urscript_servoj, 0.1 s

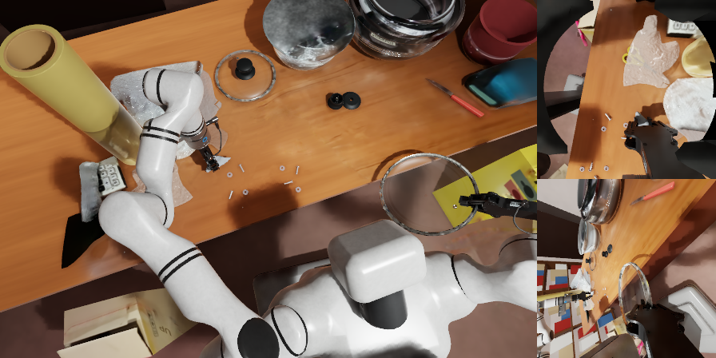R joints -73 47 -65 -106 -25 -71 162, 132 -328 101, 48 55 -68, -42 -54 -73, 9. L joints -72 -75 114 51 101 104 -313, 409 237 39, -3 -3 -100, 95 30 -4, 30. Camera 94 164 801, 29 -8 -95, -26 -97 0
servoj([-1.2779, 0.8224, -1.1432, -1.8560, -0.4397, -1.2337, 2.8354]) # right
rq_move(220) # right
servoj([-1.2648, -1.3039, 1.9818, 0.8956, 1.7616, 1.8224, -5.4656]) # left
rq_move(131) # left

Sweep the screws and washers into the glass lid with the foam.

servoj([-1.0887, 1.0820, -1.4482, -1.5873, -0.4914, -1.4337, 2.5972]) # right
rq_move(255) # right
servoj([-1.2653, -1.3043, 1.9818, 0.8942, 1.7616, 1.8224, -5.4652]) # left
rq_move(177) # left
